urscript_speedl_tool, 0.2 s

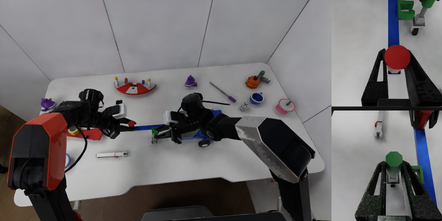R -34 593 248, -90 42 -12, -13 -1 99, 15. L -133 598 283, 81 58 11, 13 0 -99, 18. Camera 688, 0 86 51, 100 0 0

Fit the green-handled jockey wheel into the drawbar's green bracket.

speedl(in_tool([-0.006, 0.014, 0.003, 0.01, -0.02, 0.01]), a=5) # right
rq_move(255) # right
speedl(in_tool([0.000, 0.000, 0.000, 0.00, 0.00, 0.00]), a=5) # left
rq_move(247) # left
